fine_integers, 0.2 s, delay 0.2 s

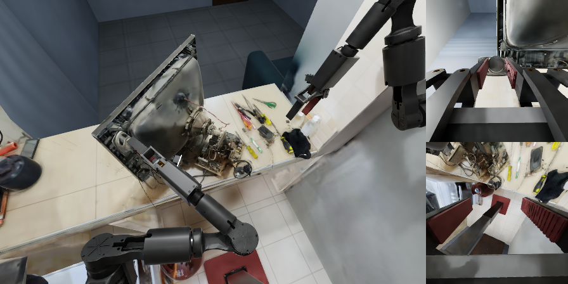R 514 -273 378, -9 32 -94, 22 -92 -34, 86. L 528 250 430, 84 54 0, 0 0 -100, 33. Camera 228 127 864, 49 -16 -86, -32 -95 0
51357,-27324,37820,-27831,-3285,743,8560,52795,24988,43038,-14266,7727,-7798,3298

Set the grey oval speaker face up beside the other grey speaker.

52925,-20846,50657,-25797,-3178,869,8560,52939,25043,42850,-14193,7786,-7773,2557
